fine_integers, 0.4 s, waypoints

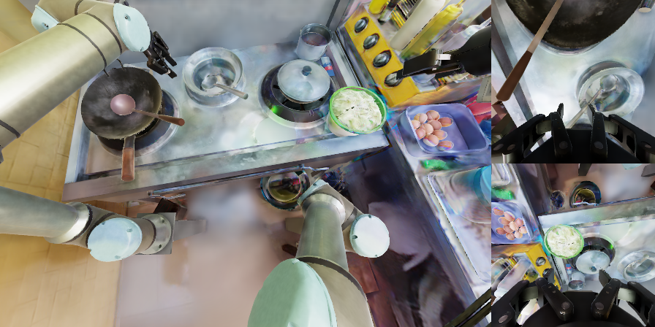R 374 -433 419, 48 -2 -88, -1 100 -2, 88. L 585 246 260, 5 -35 -93, 100 7 3, 50. Camera 54 -22 740, 31 1 -95, -2 -100 -1
37450,-43339,41858,-175,26395,-299,8760,58528,24591,26035,19366,20751,-3245,5013

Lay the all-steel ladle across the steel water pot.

37450,-43339,41858,-175,26395,-299,8760,67400,18654,20039,25183,15196,-3856,4021
